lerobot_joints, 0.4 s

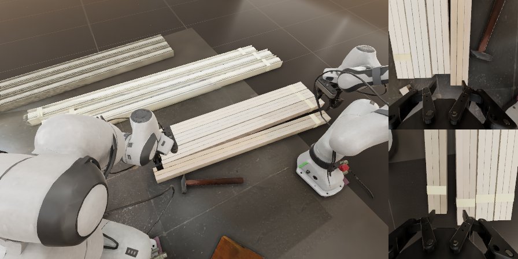R joints 24 -33 -81 -159 -53 139 -96, 249 -704 90, 1 2 -100, 100 -6 1, 77. L joints -39 -10 3 -163 1 155 56, 298 234 97, 1 -2 -100, -100 6 -2, 73. Camera -158 260 979, 51 -23 -83, -42 -91 0
{"right_j1.pos": 24.1, "right_j2.pos": -32.9, "right_j3.pos": -81.0, "right_j4.pos": -159.5, "right_j5.pos": -53.4, "right_j6.pos": 139.1, "right_j7.pos": -96.3, "right_grip.pos": 87, "left_j1.pos": -38.6, "left_j2.pos": -9.9, "left_j3.pos": 3.0, "left_j4.pos": -163.4, "left_j5.pos": 1.0, "left_j6.pos": 154.8, "left_j7.pos": 55.9, "left_grip.pos": 82}

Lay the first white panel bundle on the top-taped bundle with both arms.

{"right_j1.pos": 15.5, "right_j2.pos": -33.7, "right_j3.pos": -82.1, "right_j4.pos": -166.2, "right_j5.pos": -60.1, "right_j6.pos": 142.5, "right_j7.pos": -97.2, "right_grip.pos": 100, "left_j1.pos": -39.5, "left_j2.pos": -5.7, "left_j3.pos": 1.9, "left_j4.pos": -167.8, "left_j5.pos": 0.8, "left_j6.pos": 162.6, "left_j7.pos": 54.8, "left_grip.pos": 100}
